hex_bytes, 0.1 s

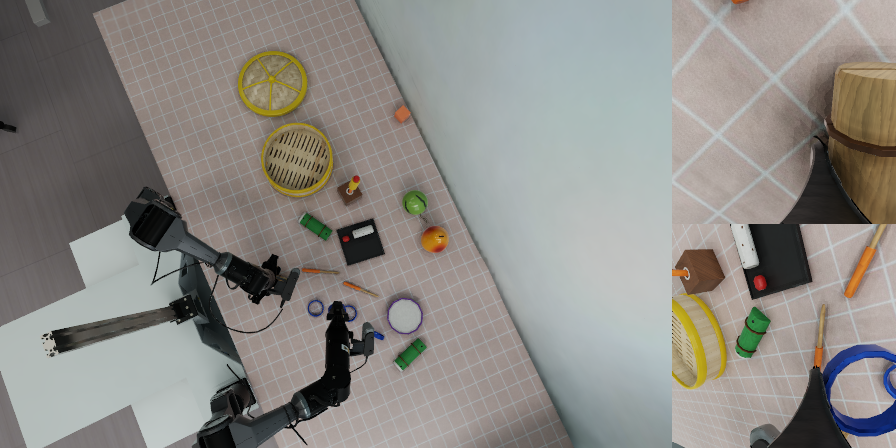R 6 1058 -108, 0 77 63, -1 63 -77, 48. L -196 1177 -21, 0 100 0, -38 0 -93, 38. Camera 1199, 0 99 12, 100 0 0

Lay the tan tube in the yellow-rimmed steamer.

78D7678968BB79A8509578487D27897E1865853ACD
